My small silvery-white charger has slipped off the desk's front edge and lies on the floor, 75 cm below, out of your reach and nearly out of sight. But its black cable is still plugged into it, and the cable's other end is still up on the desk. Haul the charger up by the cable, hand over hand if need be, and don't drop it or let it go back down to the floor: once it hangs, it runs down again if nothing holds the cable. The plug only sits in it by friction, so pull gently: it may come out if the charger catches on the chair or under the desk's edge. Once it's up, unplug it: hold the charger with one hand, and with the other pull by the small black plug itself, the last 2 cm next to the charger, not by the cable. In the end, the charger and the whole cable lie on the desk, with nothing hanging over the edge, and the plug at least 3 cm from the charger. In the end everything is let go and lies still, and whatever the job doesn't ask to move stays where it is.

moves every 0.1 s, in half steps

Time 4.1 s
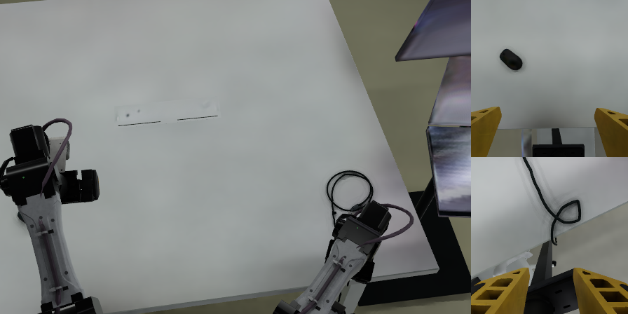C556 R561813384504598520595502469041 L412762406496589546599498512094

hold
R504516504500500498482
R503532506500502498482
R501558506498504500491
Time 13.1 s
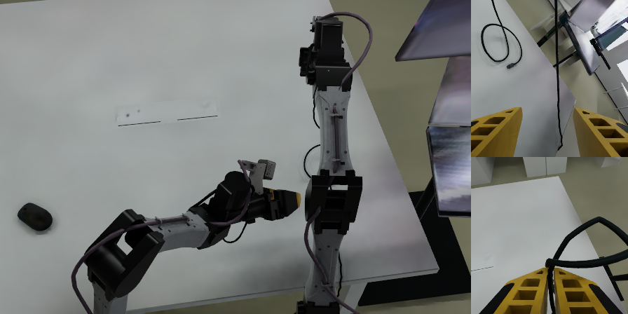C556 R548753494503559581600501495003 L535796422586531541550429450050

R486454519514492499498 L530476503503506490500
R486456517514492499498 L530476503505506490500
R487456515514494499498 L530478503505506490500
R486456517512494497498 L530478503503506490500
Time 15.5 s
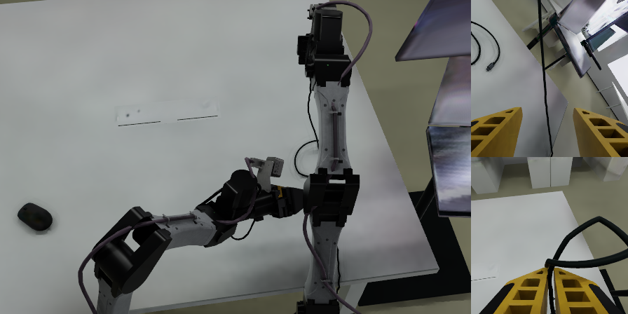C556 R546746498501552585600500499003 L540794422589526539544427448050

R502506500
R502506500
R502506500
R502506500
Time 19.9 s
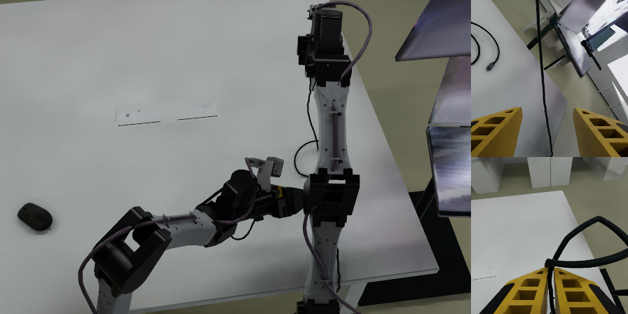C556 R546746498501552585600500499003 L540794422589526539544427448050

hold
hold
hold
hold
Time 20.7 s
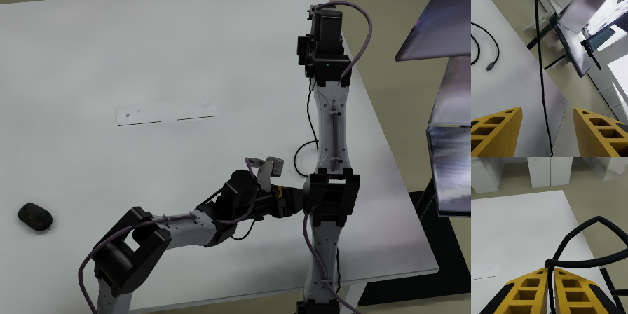C556 R546747498501553585600500499003 L540794422589526539544427448050

hold
hold
hold
hold
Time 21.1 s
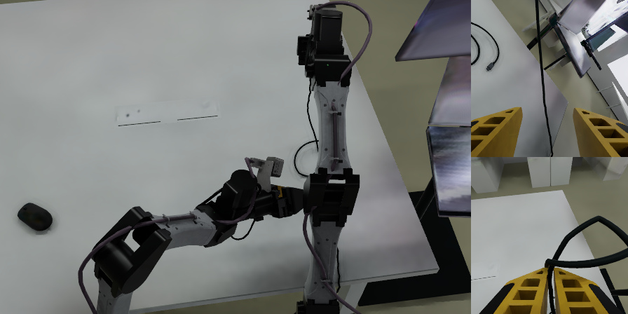C556 R546747498501553585600500499003 L540794422589526539544427448050

hold
hold
hold
hold
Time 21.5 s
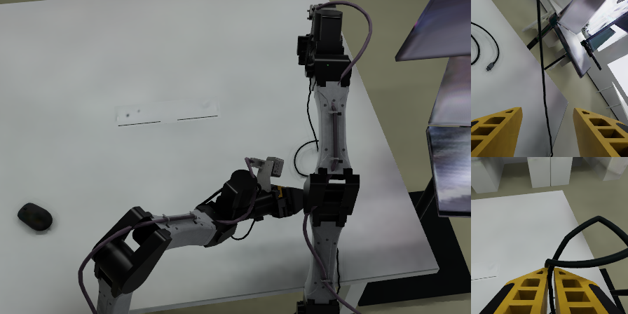C556 R546747498501552585600500499003 L540794422589526539544427448050

hold
hold
hold
hold
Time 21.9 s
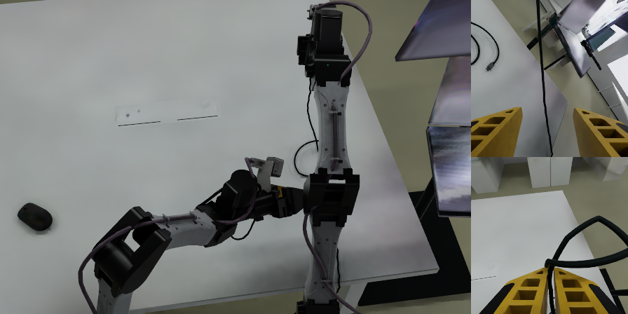C556 R546746498501552585600500499003 L540794422589526539544427448050

hold
hold
hold
hold
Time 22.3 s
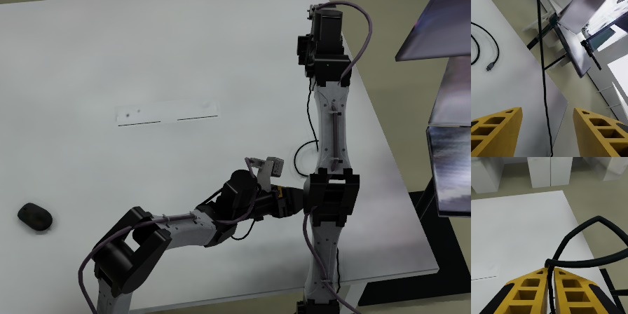C556 R546747498501552585600500499003 L540794422589526539544427448050

hold
hold
hold
hold
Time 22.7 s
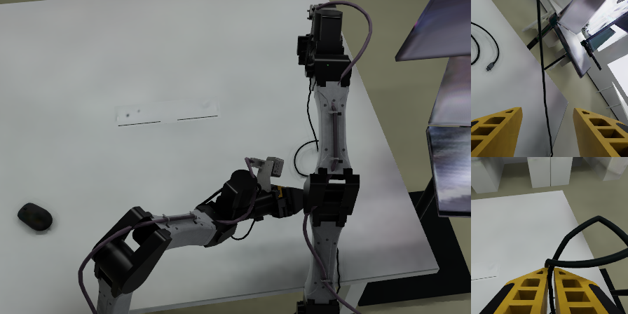C556 R546747498501552585600500499003 L540794422589526539544427448050

hold
hold
hold
hold
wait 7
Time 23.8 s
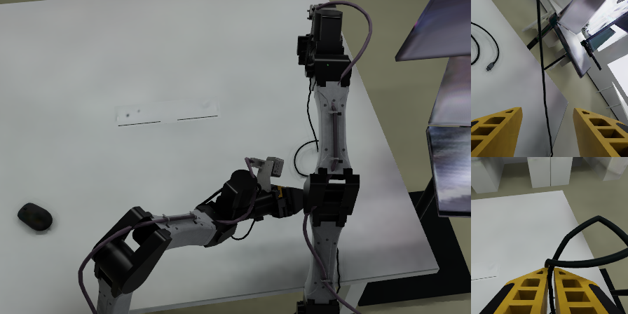C556 R546747498501552585600500499003 L540794422589526539544427448050

L519508512500500500484
L538514525500500500484
L551522533500500502492
L552524525
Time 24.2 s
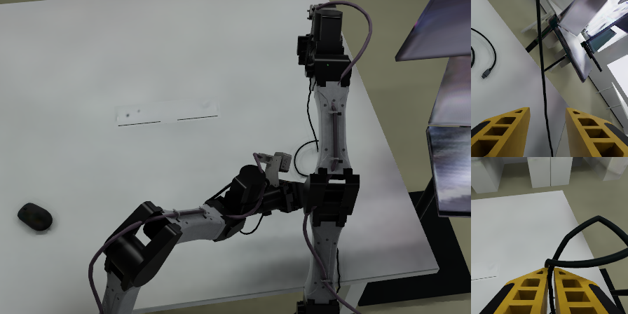C556 R546747498501552585600500499003 L546795427589525539543427447034

L547522518
L539520515
L527518512
L523516510
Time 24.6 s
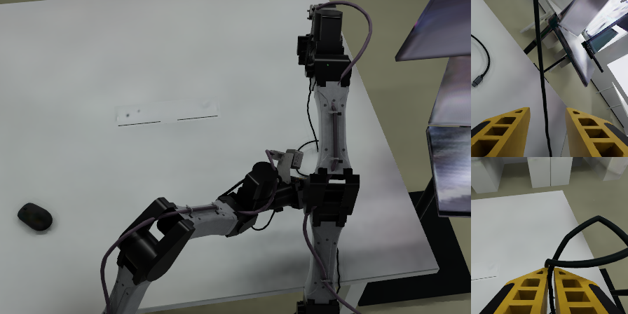C556 R546747498501552585600500499003 L552797430589524538543427446034

L520514506
L520514504
L518516502
L518516504
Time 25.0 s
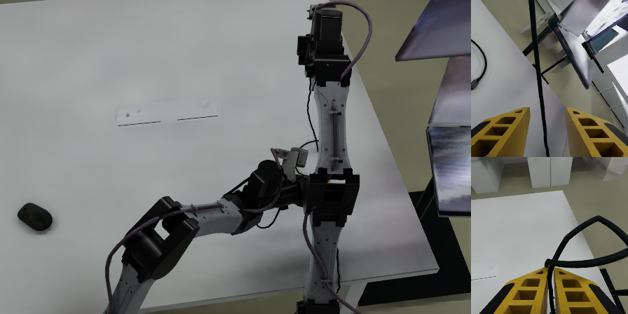C556 R546747498501552585600500499003 L555798432589524539543428446034

L518518504
L516516501
L510514499
L506512497
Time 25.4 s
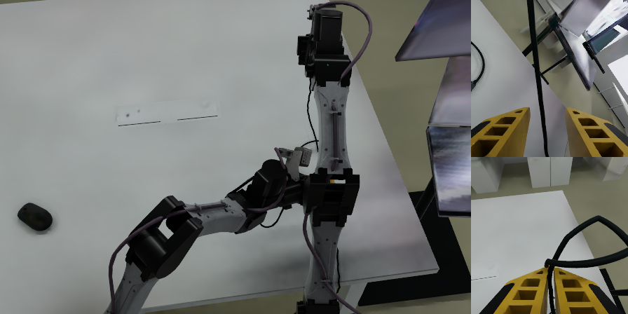C556 R546747498501552585600500499003 L557798432589524539543428446034

L502512496
L502512496
L502512496
L502510496
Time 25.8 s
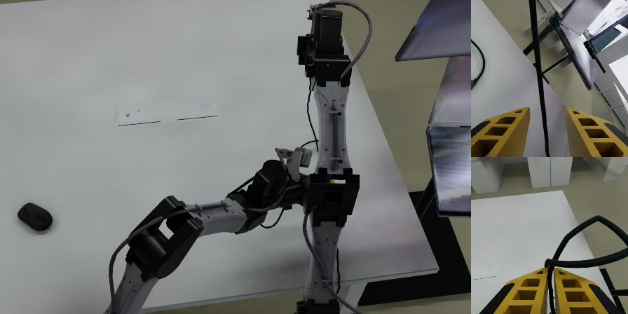C556 R546747498501552585600500499003 L557799432589525539544428447034

L502508498
hold
hold
hold
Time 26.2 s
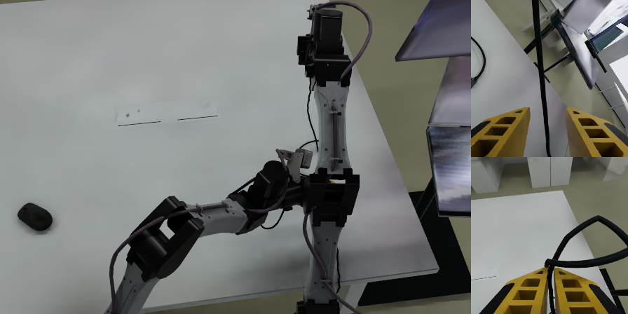C556 R546747498501552585600500499003 L557800432589526538544428447034

hold
hold
hold
hold
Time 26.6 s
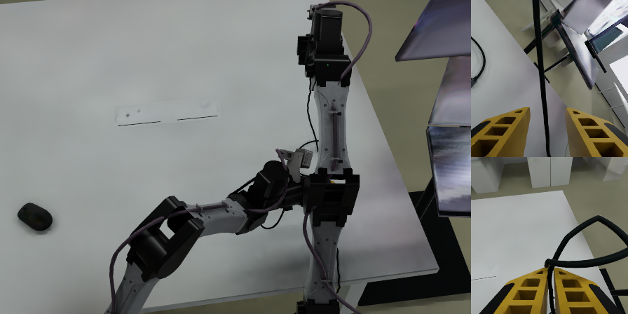C556 R546747498501552585600500499003 L557800432589526538544427447034

hold
hold
hold
hold
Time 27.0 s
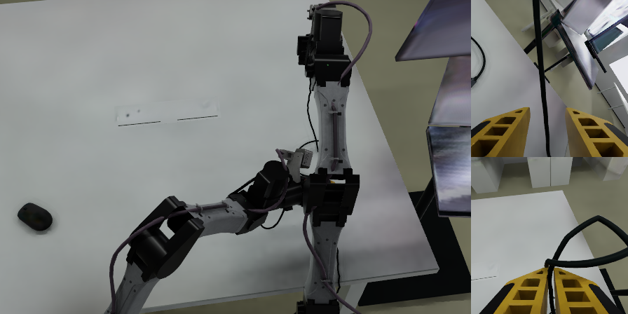C556 R546747498501552585600500499003 L557800432589526538544427447034

hold
hold
hold
L500500500498500500466
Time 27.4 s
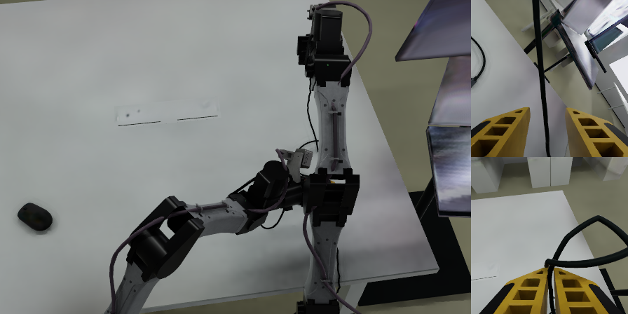C556 R546747498501552585600500499003 L557800432589526538544427447023

L500500500498500500466
L500498500500500498489
hold
hold
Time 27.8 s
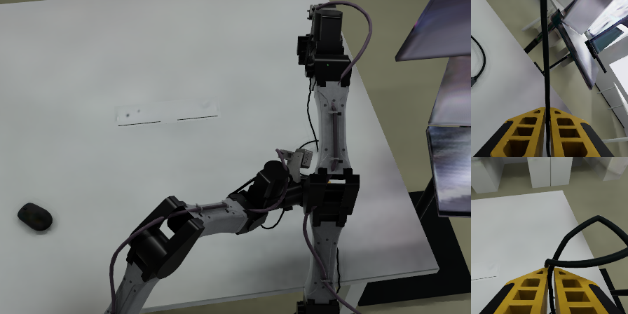C556 R546747498501552585600500499003 L557800432588526538544427448003

hold
hold
hold
hold
hold
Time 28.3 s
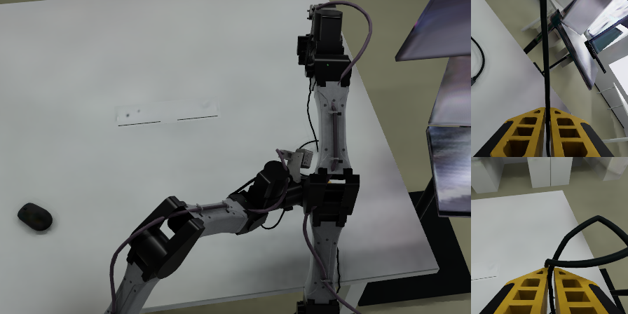C556 R546747498501552585600500499003 L557800432589526538544427448003

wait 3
R510512495498504500498 L494504505500498502498
R519524490494506501498 L491508509500498504498
R536546481488508501498 L486514519501496508498
R551552464486512503498 L482518527503494512498
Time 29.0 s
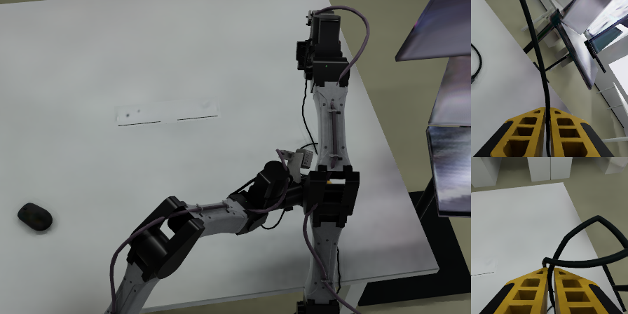C556 R547755499501557582600500499003 L557801432589527538544427448003

R560540459488514503498 L477520534505492514498
R566534454490518503498 L470518550509490515498
R566532454492518501498 L467514559513488517498
R564542453490518501498 L462512567515486517498
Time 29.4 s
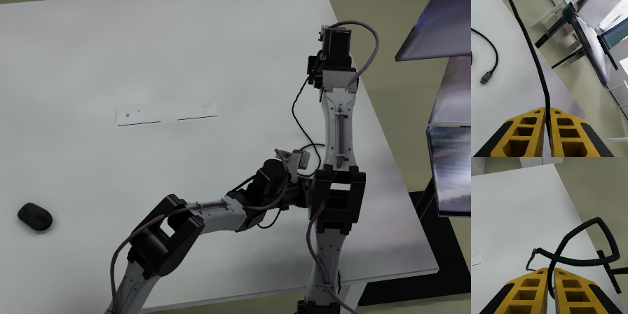C556 R555765494505564577600501492003 L554806435585534540551431449003

R551526462492514501498 L469502558515488513498
R552530460492514501498 L469504560515488513498
R554536457492514501498 L467508561513488517498
R558550451488516501498 L462514567514486519498
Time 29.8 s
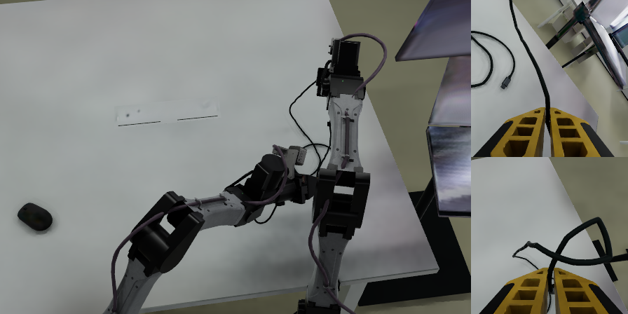C556 R562774490509569572599501487003 L551810440582539542557436448003

R548532458492514501498 L462504563515486513498
R540532457492512499498 L460498571517484514498
R536536451494512499498 L453496580517482516498
R541548443490512499498 L448498590518480520498
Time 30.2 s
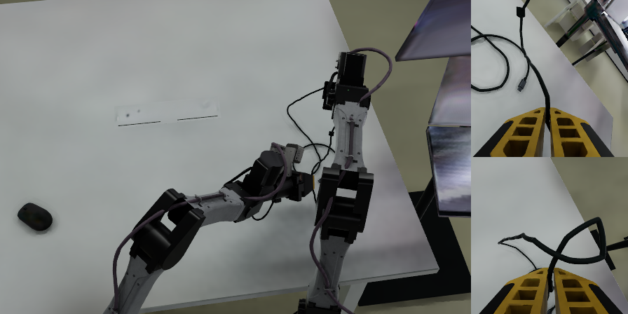C556 R566783485510574567599501483003 L548813445578543546562442448003

R536534451492512499498 L453498574515482515498
R532538451494510499498 L458506565515484517498
R527542446494508499498 L458508569515484517498
R526554436492508501498 L449508580516482519498
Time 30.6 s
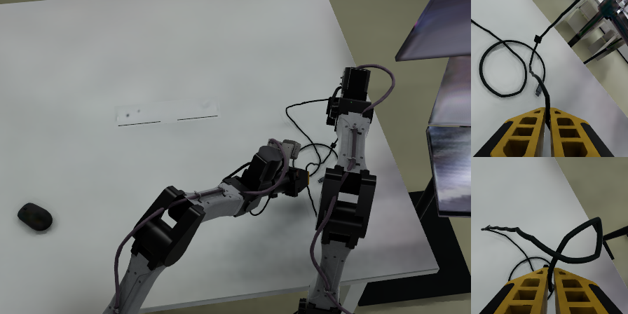C556 R569793479512578562598501480003 L546817450574547548567448448003

R522536450494506499498 L449498576517480516498
R518540449494504501498 L443496583519478518498
R517546447494504501498 L445504578516480519498
R518560437490504501498 L452516570514484523498
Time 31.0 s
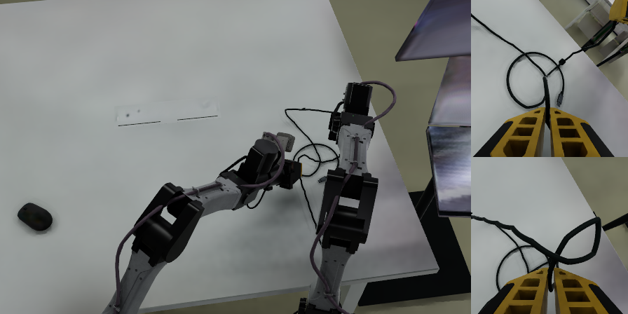C556 R571802473512580558597501477003 L541819457568549554573455449003

R514544449492502499498 L454512562512484519498
R512546449492502499498 L446508570514482519498
R515548447494502499498 L446506572514482519498
R516560437490502501498 L448512572512484521498
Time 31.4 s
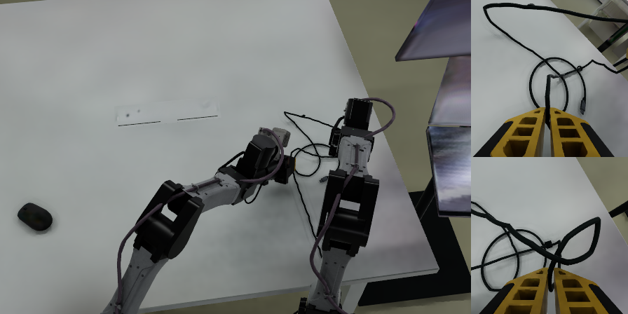C556 R572812467513583554597501476003 L537822464562552559578462451003

R515544447492502501498 L457512554510488519498
R512538453494500501498 L453506558513484517498
R510532459496500502498 L448494562513482515498
R508536455 L446490566515482513498
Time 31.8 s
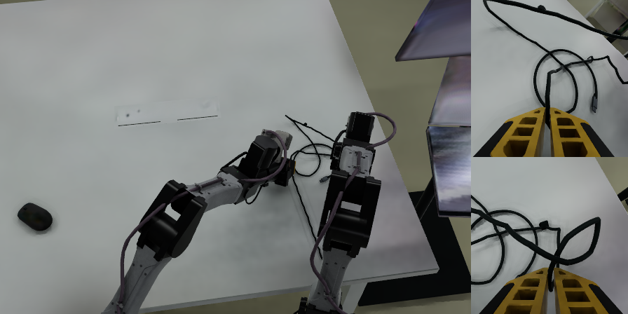C556 R573820461512586550597501475003 L538826465560555558579466449003

R508532459496500502498 L442486567515480513498
R507524462 L440486569515478513498
R507516468498500500498 L440486567513478511498
R507514470496500500498 L449492554511482511498
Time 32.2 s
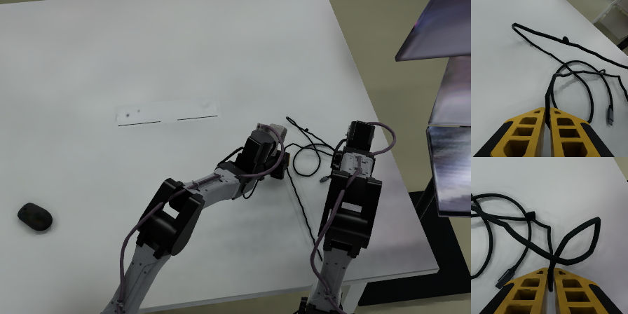C556 R573824458512587548597501475003 L534825471556554563583470452003

R506512472 L465500535507488511498
R508512473 L471502530505490510498
R509516469496500502498 L471496532507490509498
R507522464494500501498 L471492534507490509498
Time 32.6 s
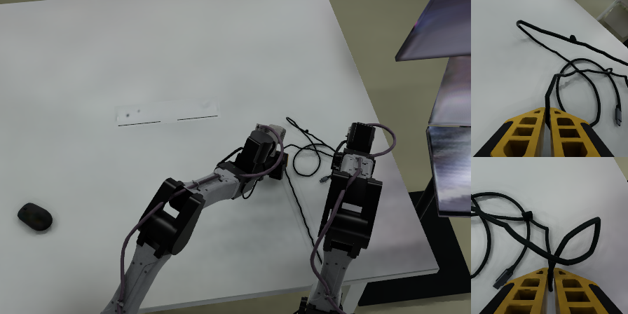C556 R574825458512586549597500475003 L533827471554555563584472453003

R505522466494500501498 L471490534507490509498
R503522466494500501498 L471488534507490507498
R503522468492500501498 L471488532507490507498
R503522468492500503498 L469486531507490507498
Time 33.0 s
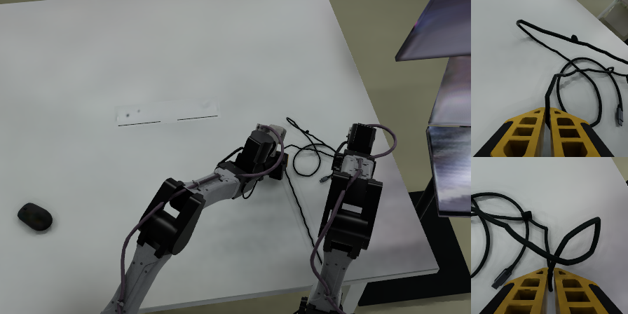C556 R574825458512586549597500475003 L533827471554556563584472453003

R503522468492500503498 L469486531507490507498
R503522468492500501498 L471486532507490507498
R500520472494500501498 L471488532508490505498
R498516482 L471488530508490505498
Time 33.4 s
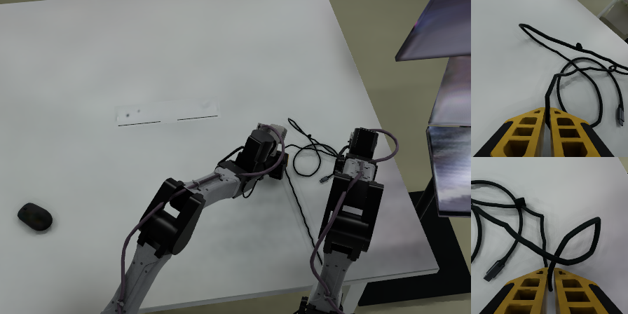C556 R575827454512588547597500474003 L532827472553556563584474452003

R497508494 L471488528508488503498
R500496504 L476492522504490502498
R501494506
R501494506 L524504480498508498498
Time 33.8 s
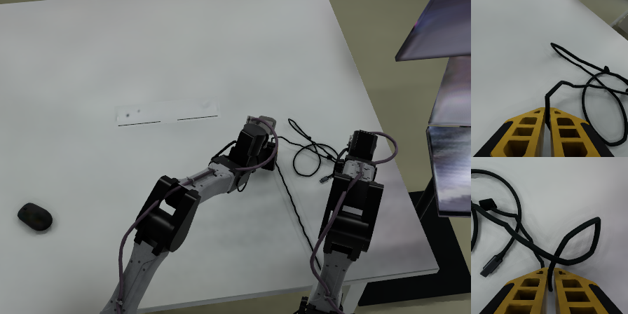C556 R574828453512588546597500475003 L525825479546554571589478459003

R501494506 L528506476496510498498
R501494506 L528506476496510498498
R501494506 L524506478496508498498
R502494504 L520506482496508498498
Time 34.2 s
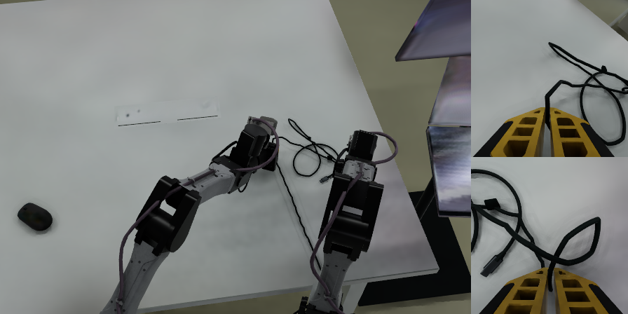C556 R574828453511588546597501475003 L526825478546554570588478459003

R502494504 L515506485496508498498
R502496504 L509506489496506498498
R502496504 L505506492
R502496504 L503506494
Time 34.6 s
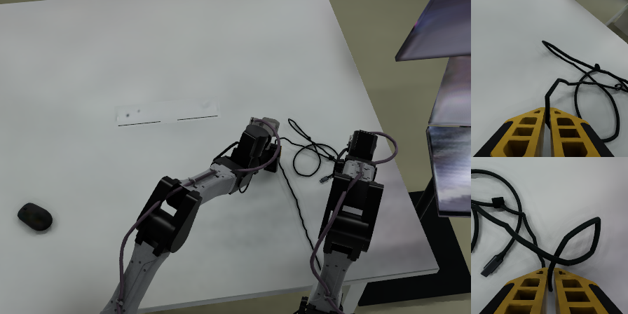C556 R574828453511588546597501475003 L528825477548554569587477457003

R502496504 L501506494
R502496504 L500506496
R502496504 L498506496
R502496504 L498506498
